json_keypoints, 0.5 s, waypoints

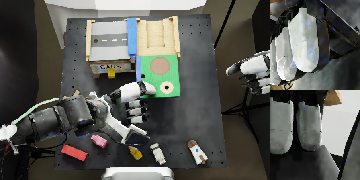R 410 -218 208, 22 89 41, -25 -35 90, 33, tips 39 102 68, 41 43 74, 22 74 4, 36 74 -10, 49 73 -28. L 396 -23 124, 63 -78 -2, -3 1 -100, 6, tips 25 -86 80, 24 -52 81, 23 -73 23, 39 -70 12, 57 -68 2. Camera 129 -10 839, 35 4 -94, 0 -100 -5
{"right": {"points": [384.2, -324.6, 158.8, 416.6, -208.7, 183.6, 403.4, -227.6, 231.8], "thumb": [38.6, 101.6, 68.4], "index": [41.2, 42.8, 74.2], "middle": [22.2, 74.2, 4.0], "ring": [36.3, 73.5, -10.5], "little": [48.7, 72.9, -27.9]}, "left": {"points": [320.3, 69.9, 126.4, 395.7, -22.9, 110.7, 396.4, -23.2, 136.5], "thumb": [25.2, -86.4, 80.1], "index": [23.9, -52.2, 81.4], "middle": [23.3, -72.7, 22.9], "ring": [39.5, -70.1, 12.5], "little": [56.8, -67.5, 2.1]}}

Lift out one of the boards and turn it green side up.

{"right": {"points": [384.1, -324.8, 158.9, 417.5, -207.6, 180.5, 402.5, -229.0, 235.0], "thumb": [38.6, 101.0, 68.3], "index": [41.2, 43.4, 74.0]}, "left": {"points": [329.7, 69.9, 124.6, 405.2, -23.0, 111.8, 405.8, -23.2, 131.8], "thumb": [25.2, -86.5, 80.1], "index": [23.9, -52.1, 81.5]}}
